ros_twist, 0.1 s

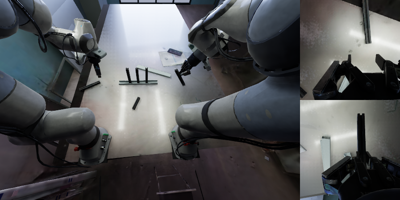R 398 -302 174, 0 40 -92, -98 18 8, 20. L 460 323 125, -13 15 -98, 91 41 -6, 64. Camera -108 -42 704, 49 -5 -87, -4 -100 3

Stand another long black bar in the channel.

right_twist: {linear: {x: 0.081, y: 0.251, z: 0.030}, angular: {x: 1.03, y: -0.24, z: 0.24}}
right_gripper: {position: 0.000}
left_twist: {linear: {x: 0.007, y: 0.094, z: -0.019}, angular: {x: 0.67, y: 0.17, z: 0.16}}
left_gripper: {position: 0.063}
